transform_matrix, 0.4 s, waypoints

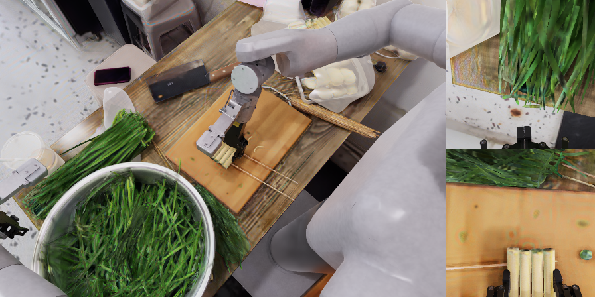R 337 26 40, -5 37 -93, 99 16 0, 50. L 570 512 66, 28 4 -96, -95 -14 -29, 0. Camera 141 236 751, 27 -27 -92, -72 -69 0
right matrix: -0.147 0.988 -0.055 0.337 0.915 0.157 0.371 0.026 0.375 0.005 -0.927 0.040; gripper: 0.050
left matrix: 0.141 -0.949 0.284 0.570 -0.990 -0.135 0.039 0.512 0.001 -0.286 -0.958 0.066; gripper: 0.000

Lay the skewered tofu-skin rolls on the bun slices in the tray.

right matrix: -0.147 0.988 -0.054 0.337 0.915 0.156 0.371 0.025 0.375 0.005 -0.927 0.048; gripper: 0.043
left matrix: 0.141 -0.949 0.283 0.570 -0.990 -0.135 0.040 0.512 0.000 -0.286 -0.958 0.066
